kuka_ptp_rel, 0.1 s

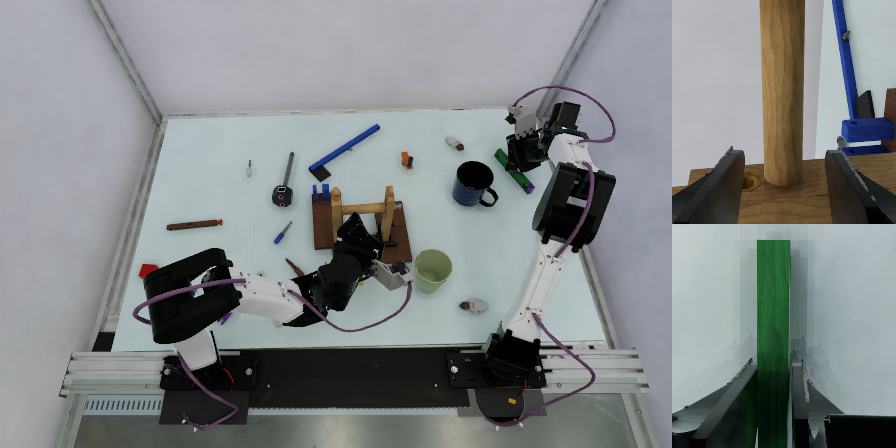R joints -20 137 109 -33 -27 -39, 536 -444 21, 58 28 -77, 43 -90 0, 12. L joints -68 98 38 49 -41 78, 276 -19 157, 88 -45 -15, -17 -1 -98, 37. Camera -185 7 961, 50 2 -87, 0 -100 -3

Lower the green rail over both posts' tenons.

R: PTP_REL {A1 0.02, A2 -0.65, A3 1.69, A4 -2.47, A5 -0.08, A6 -0.12}
R: GRIP(0.0)
L: PTP_REL {A1 -0.31, A2 -1.51, A3 0.97, A4 -3.29, A5 0.08, A6 -2.95}
L: GRIP(36.6)
